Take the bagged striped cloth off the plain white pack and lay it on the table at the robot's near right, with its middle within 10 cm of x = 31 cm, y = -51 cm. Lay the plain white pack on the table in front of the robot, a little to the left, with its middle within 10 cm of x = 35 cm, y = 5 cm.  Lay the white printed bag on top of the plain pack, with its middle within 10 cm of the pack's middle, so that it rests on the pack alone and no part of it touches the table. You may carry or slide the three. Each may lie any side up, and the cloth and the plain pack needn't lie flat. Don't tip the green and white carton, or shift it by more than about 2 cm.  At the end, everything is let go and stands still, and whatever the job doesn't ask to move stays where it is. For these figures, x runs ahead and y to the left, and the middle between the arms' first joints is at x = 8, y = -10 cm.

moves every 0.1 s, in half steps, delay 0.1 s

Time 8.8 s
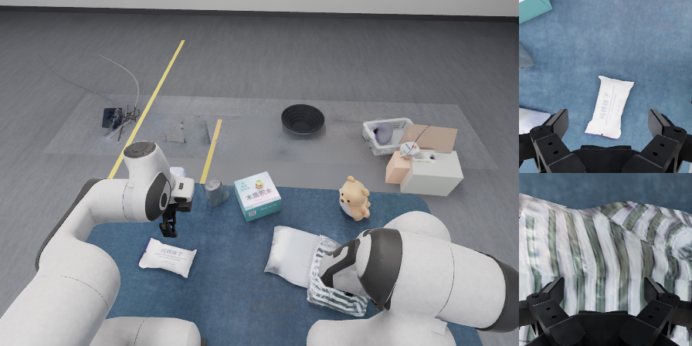C551 R576763335500600499474499403085e561603286 L431695357502600499501499400085e428610239

R573504484
R579502479
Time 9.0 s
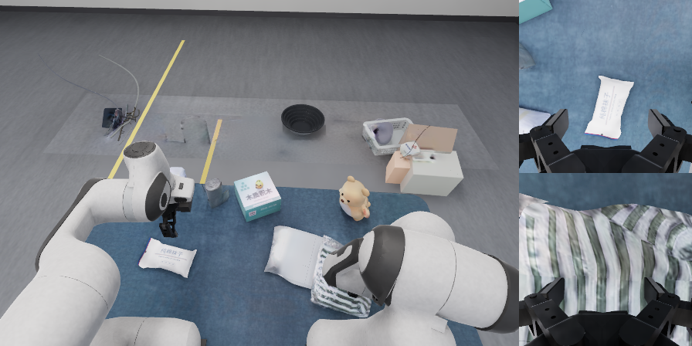C551 R582764334500600499475499403085e562604287 L431695357502600499501499400085e428610239

R555500485
R553498479
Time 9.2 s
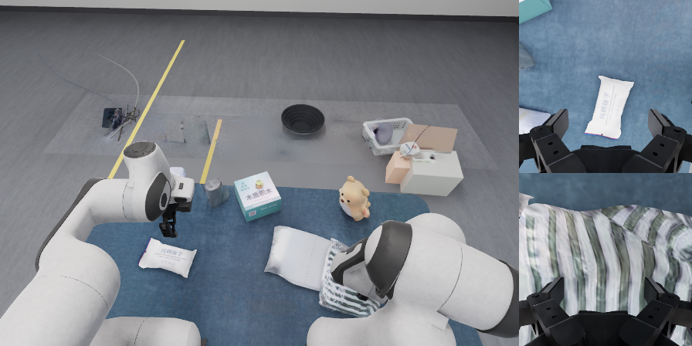C551 R589764332500600499475499403085e565604287 L431695357502600499501499400085e428610239

R559498473
R557498473
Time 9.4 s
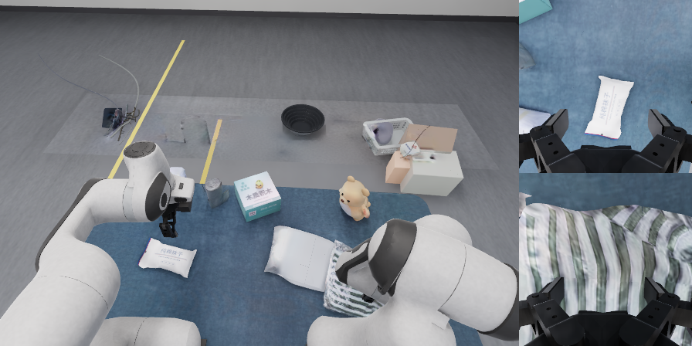C551 R592764331500600499475499403085e565604287 L431695357502600499501499400085e428610239

R550498471
R542498472
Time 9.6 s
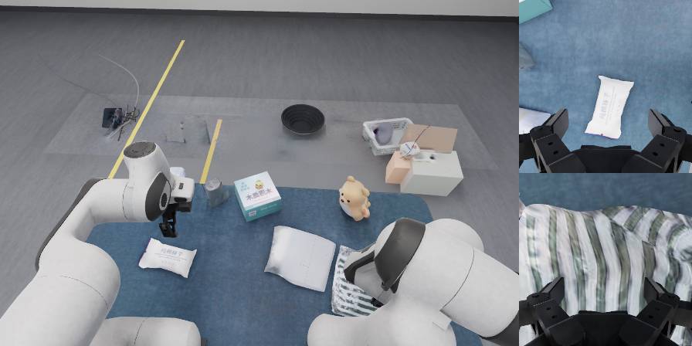C551 R599764327500600499475499403085e567604286 L431695357502600499501499400085e428610239

R537486474
R521474487
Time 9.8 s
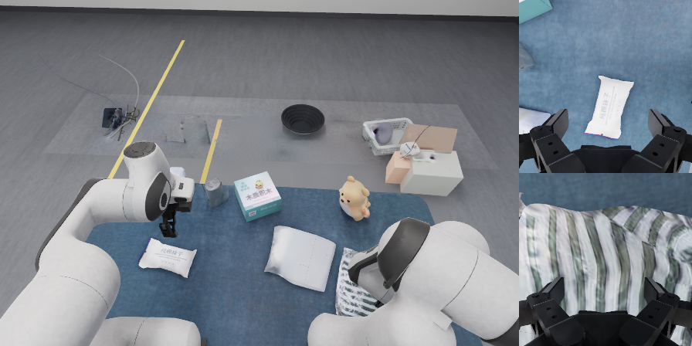C551 R602764324500600499475499403085e568604286 L431695357502600499501499400085e428610239

R494448506
R484430509
